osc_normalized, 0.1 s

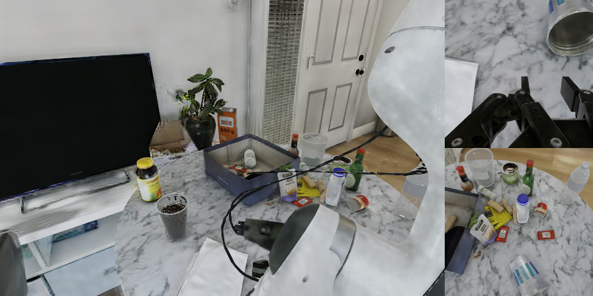R 443 250 89, 39 -65 -66, -85 -53 2, 41. Camera 268 608 587, 65 -62 -45, -70 -71 -2

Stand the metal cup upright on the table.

[0.032, -0.085, -0.015, -0.003, 0.001, -0.050, 0.05]
